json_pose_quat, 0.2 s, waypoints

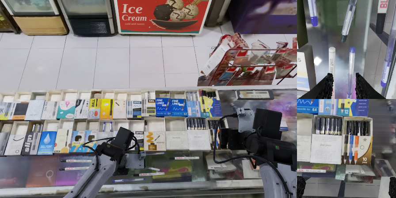R 272 -271 224, 47 2 -88, 0 -100 -2, 93. L 220 137 59, 9 -4 -99, -100 -1 -9, 27. Camera 40 48 934, 48 -3 -88, -4 -100 1
{"right": {"position": [0.272, -0.271, 0.224], "rotation": [0.011, -0.970, 0.002, -0.244], "gripper": 0.093}, "left": {"position": [0.220, 0.137, 0.059], "rotation": [0.017, -0.710, 0.702, -0.049], "gripper": 0.027}}

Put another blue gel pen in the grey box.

{"right": {"position": [0.272, -0.271, 0.225], "gripper": 0.094}, "left": {"position": [0.220, 0.129, 0.049], "rotation": [0.005, -0.702, 0.709, -0.068], "gripper": 0.028}}
